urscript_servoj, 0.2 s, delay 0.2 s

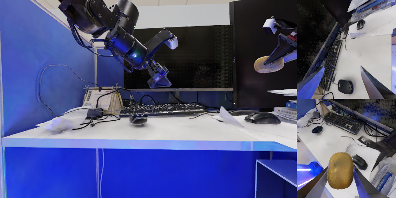R joints -31 96 86 -58 -47 -61, 384 -392 213, 58 49 -66, 63 -78 -2, 50. L joints -40 101 65 13 7 47, 391 -54 174, 60 -69 -41, -74 -28 -61, 87. Camera -38 -3 119, 100 -2 -4, -2 -100 0
servoj([-0.5430, 1.6838, 1.5085, -1.0156, -0.8137, -1.0597]) # right
rq_move(111) # right
servoj([-0.7061, 1.7646, 1.1386, 0.2261, 0.1167, 0.8201]) # left
rq_move(2) # left

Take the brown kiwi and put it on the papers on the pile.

servoj([-0.8241, 1.8176, 1.6903, -1.0143, -0.8133, -0.9974]) # right
rq_move(127) # right
servoj([-0.6717, 1.7472, 1.3414, -0.3078, 0.0280, 0.3193]) # left
rq_move(0) # left
